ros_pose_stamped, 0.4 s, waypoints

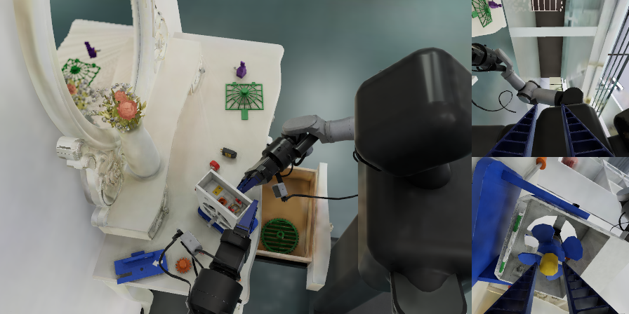R 343 -113 96, 53 85 -3, -39 27 88, 37. L 287 28 375, -22 -98 0, 0 0 100, 36. Camera 280 334 1124, 7 -49 -87, -99 -14 0
right_pose: {position: {x: 0.3433, y: -0.1128, z: 0.0965}, orientation: {x: 0.026, y: 0.717, z: 0.603, w: 0.350}}
right_gripper: {position: 0.0372}
left_pose: {position: {x: 0.2867, y: 0.0281, z: 0.3746}, orientation: {x: 0.703, y: -0.075, z: -0.078, w: 0.703}}
left_gripper: {position: 0.0359}

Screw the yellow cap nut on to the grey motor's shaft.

right_pose: {position: {x: 0.3440, y: -0.1115, z: 0.0980}, orientation: {x: 0.164, y: 0.700, z: 0.658, w: 0.224}}
right_gripper: {position: 0.0373}
left_pose: {position: {x: 0.2868, y: 0.0282, z: 0.3746}, orientation: {x: 0.703, y: -0.075, z: -0.079, w: 0.702}}
